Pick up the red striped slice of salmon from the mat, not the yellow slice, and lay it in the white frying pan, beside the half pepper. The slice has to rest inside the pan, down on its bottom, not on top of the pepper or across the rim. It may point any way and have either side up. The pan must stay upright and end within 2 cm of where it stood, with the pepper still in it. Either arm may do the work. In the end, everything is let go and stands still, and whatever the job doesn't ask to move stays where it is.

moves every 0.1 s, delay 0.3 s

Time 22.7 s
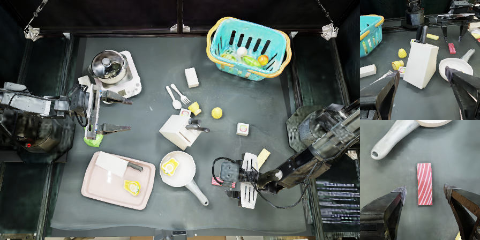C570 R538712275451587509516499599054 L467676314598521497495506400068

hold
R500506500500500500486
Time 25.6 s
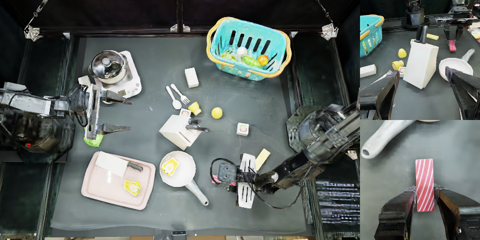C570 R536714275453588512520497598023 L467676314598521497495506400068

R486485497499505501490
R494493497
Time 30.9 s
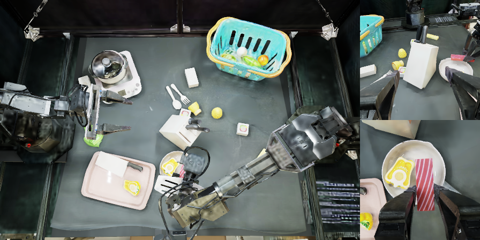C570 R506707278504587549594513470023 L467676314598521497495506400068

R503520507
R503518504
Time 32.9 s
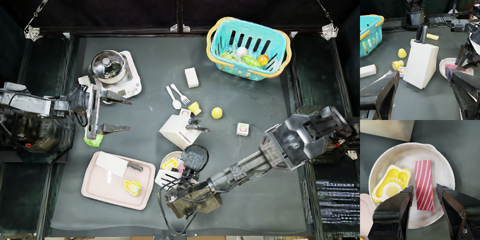C570 R506718282507587549592513464032 L467676314598521497495506400068

R499491495
R498483489
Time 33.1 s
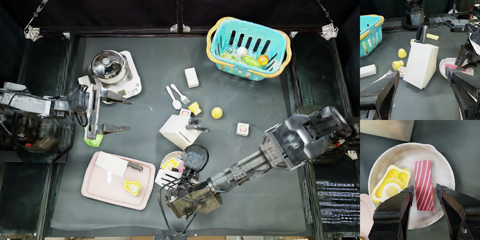C570 R506718282508587549592513464031 L467676314598521497495506400068

R496468480
R495458472
R496455468499498500537
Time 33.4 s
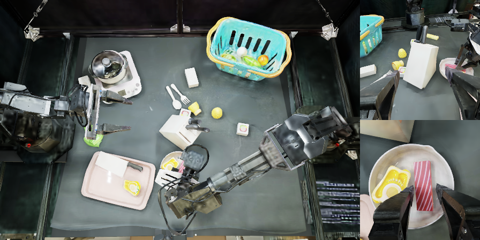C570 R506716282508587549592512463031 L467676314598521497495506400068

R497457468499499500537
R498473479499499500524
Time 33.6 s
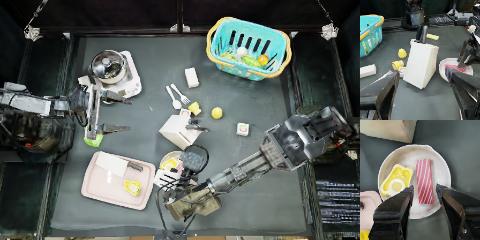C570 R505711280509587549591513462031 L467676314598521497495506400068

R499486488499499501505
R499495494
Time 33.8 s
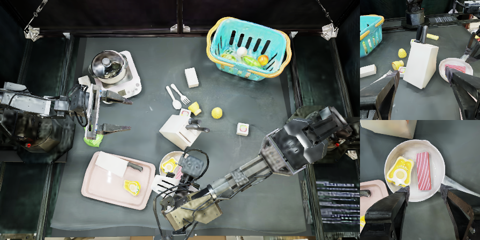C570 R504703275509587549592513462053 L467676314598521497495506400068

R499497496
R499497496
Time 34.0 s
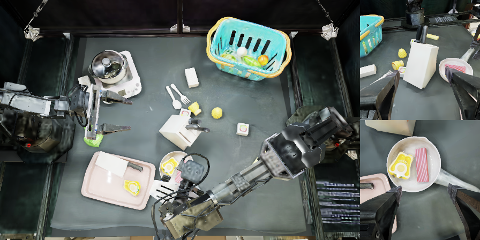C570 R504699272509587549592512462067 L467676314598521497495506400068

R499497496
R499498496
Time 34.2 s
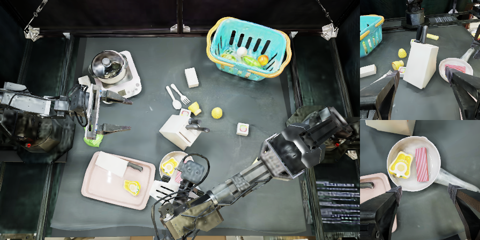C570 R504699272509587549592512462067 L467676314598521497495506400068

R500498496
R500498498
hold
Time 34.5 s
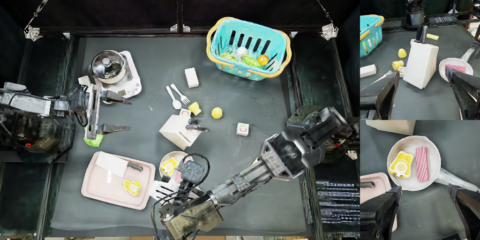C570 R504699271508587549592513462067 L467676314598521497495506400068

hold
hold
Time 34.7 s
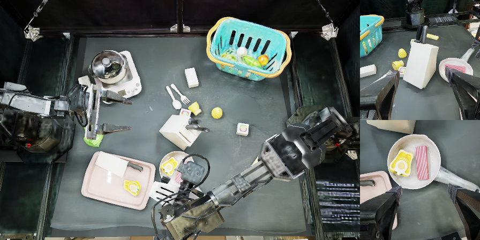C570 R504698271508587549592513463067 L467676314598521497495506400068

hold
hold
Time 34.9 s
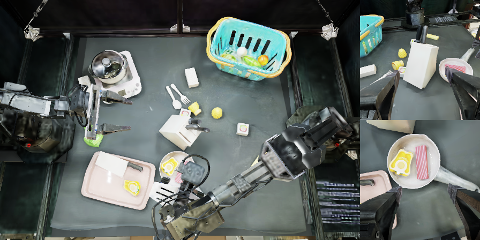C570 R504698271508587549592513463067 L467676314598521497495506400068

hold
hold
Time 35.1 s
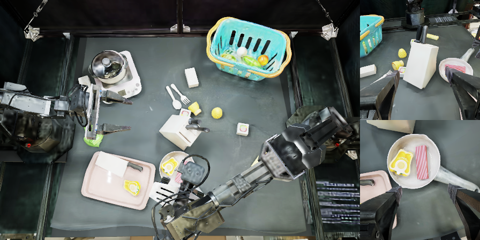C570 R504698271508587549592513463067 L467676314598521497495506400068

hold
hold
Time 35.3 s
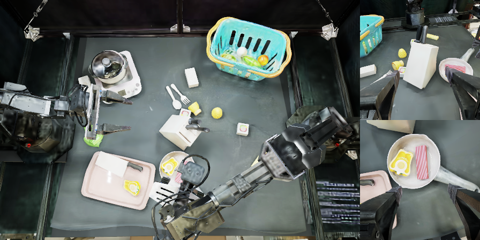C570 R504698271508587549592513463067 L467676314598521497495506400068

hold
hold
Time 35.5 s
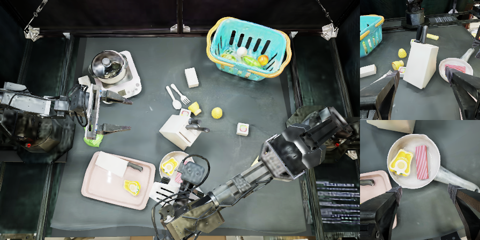C570 R504698271508587549592513463067 L467676314598521497495506400068

hold
hold
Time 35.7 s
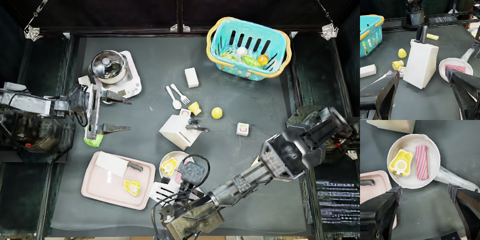C570 R504698271508587549592513463067 L467676314598521497495506400068

done
